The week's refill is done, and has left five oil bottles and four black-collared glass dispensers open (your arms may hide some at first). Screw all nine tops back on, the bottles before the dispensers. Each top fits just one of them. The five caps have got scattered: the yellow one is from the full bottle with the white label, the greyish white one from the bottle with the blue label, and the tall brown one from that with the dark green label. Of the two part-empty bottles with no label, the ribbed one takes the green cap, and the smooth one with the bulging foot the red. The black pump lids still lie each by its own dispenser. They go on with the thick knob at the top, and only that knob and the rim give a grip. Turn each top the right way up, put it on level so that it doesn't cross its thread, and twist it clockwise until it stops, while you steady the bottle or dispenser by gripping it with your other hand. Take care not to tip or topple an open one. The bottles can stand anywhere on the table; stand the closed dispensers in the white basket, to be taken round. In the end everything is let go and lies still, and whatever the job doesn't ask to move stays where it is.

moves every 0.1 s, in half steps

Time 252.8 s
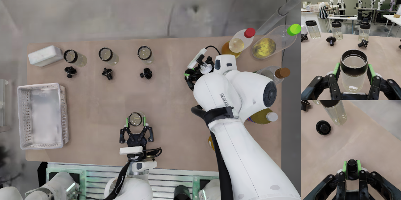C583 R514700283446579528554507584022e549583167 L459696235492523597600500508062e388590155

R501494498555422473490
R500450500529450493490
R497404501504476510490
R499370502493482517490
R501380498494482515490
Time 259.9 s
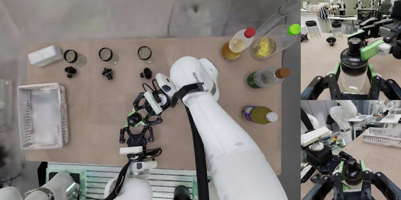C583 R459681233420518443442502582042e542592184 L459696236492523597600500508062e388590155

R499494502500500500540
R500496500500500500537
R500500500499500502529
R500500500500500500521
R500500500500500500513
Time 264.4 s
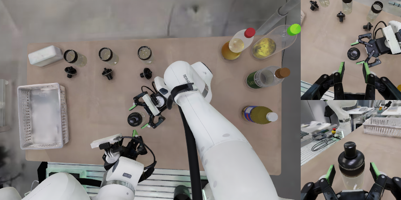C583 R457696232421526444442501582083e539595188 L460660224491586550595493529044e359578144

R497522501 L498508521463492491500
R499506502 L500518522463492491500
L501524524463492491500
R499502502500500500460 L498526525460492492500
R499502502500500500460 L499524523463492491500
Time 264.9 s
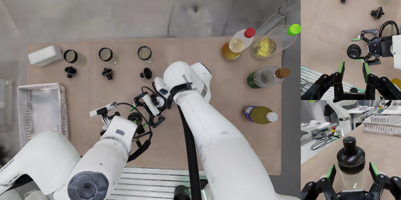C583 R457697232421526444442501582076e539596189 L460665230496598517592497539044e365580150

R499500502500500500460 L501512513478496495500
R499500502500500500460 L500514506488498497500
R500500500500500500460 L501518498492498499500
R500500500500500500460 L498522506490498498500
R500500500500500500460 L499518508492498499500
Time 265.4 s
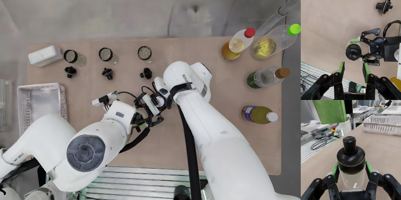C583 R457697232421526444442501582063e539596189 L460669232499600506591498541044e368582154

L500512504494498500500
L498512504494498500500
L498514504494498500500
L496512505494500498500
L497506501
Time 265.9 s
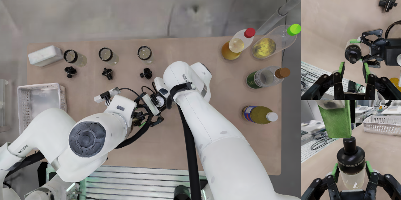C583 R457697232421526444442501582063e539596189 L460673233500600501590499543044e370583157

hold
hold
hold
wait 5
L497512501
L497522501
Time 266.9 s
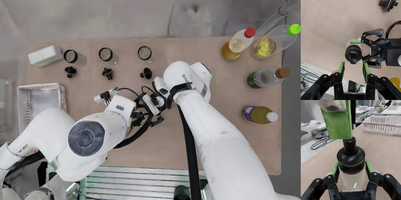C583 R457697232421526444442501582063e539596189 L459674233501600501591499542044e370583157

L497528503
L499522502499500502500
L499514502
L499512502
L501514503
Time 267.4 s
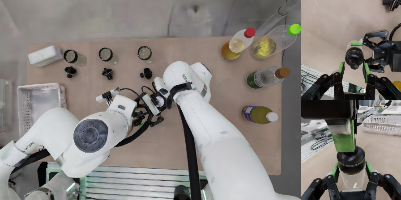C583 R457697232421526444442501582063e539596189 L459678233500600500590500543044e371583157

L501514503
L502510501
L502506501
L500504500
L499504502
